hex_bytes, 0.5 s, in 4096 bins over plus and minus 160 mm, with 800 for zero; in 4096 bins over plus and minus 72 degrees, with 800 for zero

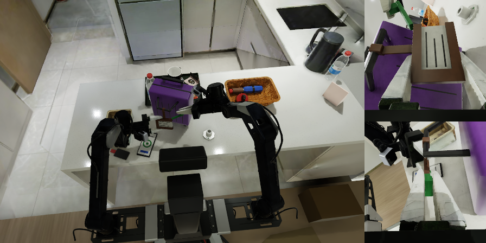R -26 791 580, -94 33 11, 25 40 88, 10. L -129 874 568, 98 6 21, 4 91 -42, 58. Camera 1018, -2 83 55, 100 2 0

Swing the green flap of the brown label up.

81C7E48187FE8087FFAE77D27FD7CB8007F480BD3F
